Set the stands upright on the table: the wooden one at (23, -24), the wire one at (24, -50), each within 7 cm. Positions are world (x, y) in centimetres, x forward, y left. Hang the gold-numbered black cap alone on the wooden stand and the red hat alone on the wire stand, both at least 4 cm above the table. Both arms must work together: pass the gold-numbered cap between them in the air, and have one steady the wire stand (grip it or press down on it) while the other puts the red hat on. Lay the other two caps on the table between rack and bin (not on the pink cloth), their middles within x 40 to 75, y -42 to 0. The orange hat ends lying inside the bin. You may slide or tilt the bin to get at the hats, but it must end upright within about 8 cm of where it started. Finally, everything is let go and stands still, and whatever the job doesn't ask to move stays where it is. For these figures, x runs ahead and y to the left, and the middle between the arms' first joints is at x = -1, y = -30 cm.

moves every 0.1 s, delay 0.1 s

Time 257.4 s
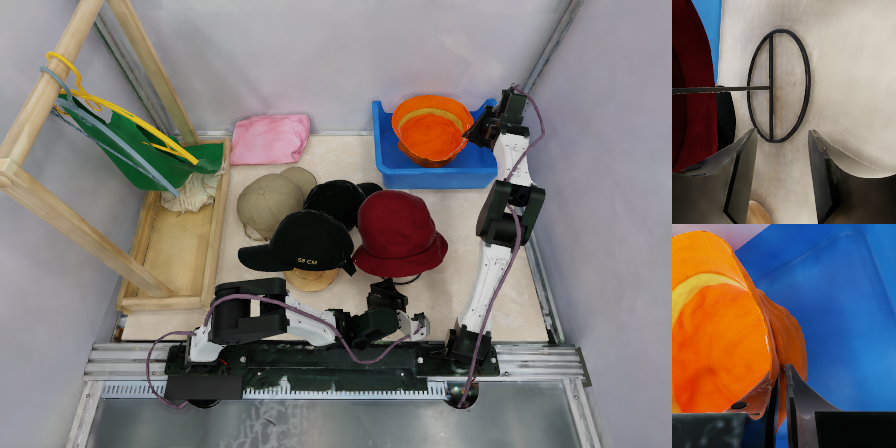C560 R595714453491562578583548472005 L534733336566536566513581443039

R489513500500496501495
R490511501501496501495
R490513500501496501495
R490515499500496501495
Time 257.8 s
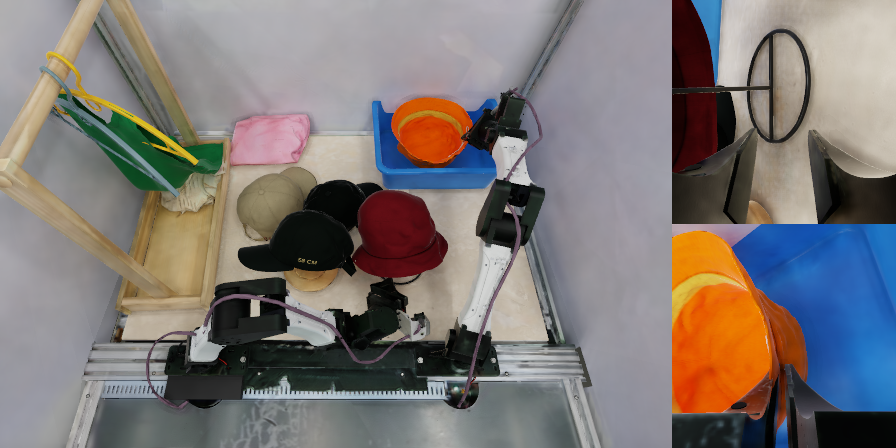C560 R595716453491561579583548472005 L534733336566536566513581443039

R489514498500496501495
R490509499500496501495
R490508499500496501495
R490507499500496501495
